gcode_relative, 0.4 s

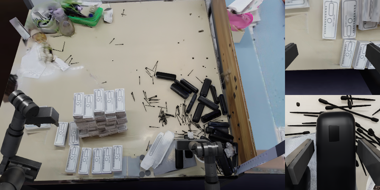R 424 -268 39, 40 -3 -91, -4 -100 1, 49. L 460 409 231, 3 -3 -100, 0 -100 3, 80. Camera 25 -41 1354, 46 1 -89, -2 -100 -1

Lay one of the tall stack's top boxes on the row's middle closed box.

T1 G91 G1 X-1.1 Y0.3 Z13.4 A0.0 B0.0 C0.0 S47.6
